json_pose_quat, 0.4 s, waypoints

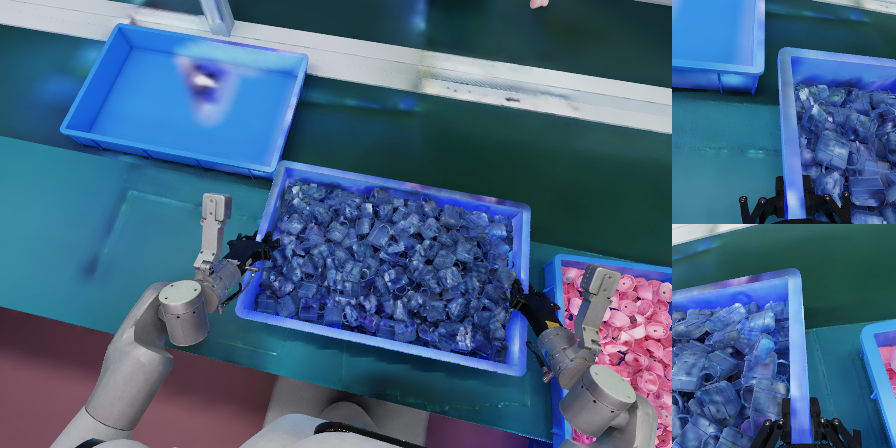R 370 -272 91, 75 14 -64, 0 -98 -21, 17. L 370 257 84, 75 -15 -65, 0 -98 22, 17. Camera 139 53 860, 35 7 -93, 20 -98 0
{"right": {"position": [0.370, -0.272, 0.091], "rotation": [0.095, -0.905, 0.043, -0.412], "gripper": 0.017}, "left": {"position": [0.370, 0.257, 0.084], "rotation": [0.100, 0.906, 0.044, 0.409], "gripper": 0.017}}

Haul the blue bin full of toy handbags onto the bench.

{"right": {"position": [0.318, -0.265, 0.073], "rotation": [0.094, -0.910, 0.041, -0.401], "gripper": 0.000}, "left": {"position": [0.319, 0.263, 0.069], "rotation": [0.097, 0.910, 0.043, 0.401], "gripper": 0.000}}
